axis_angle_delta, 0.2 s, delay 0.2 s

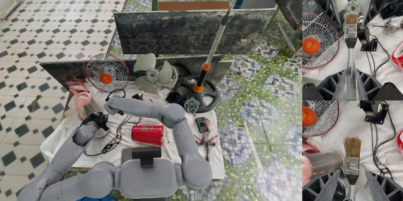R 454 214 363, 41 19 -89, -58 -69 -42, 36. L 407 277 329, 75 -27 -60, -59 -69 -42, 14. Camera -96 -20 1329, 52 -1 -85, -4 -100 -2

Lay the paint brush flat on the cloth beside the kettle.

right position: 0.1 -0.1 0.0; rotation: -0.46 -0.84 -0.31 0.2; gripper: 3.7
left position: 0.6 2.0 -0.2; rotation: 0.19 0.01 0.98 2.0; gripper: 0.0
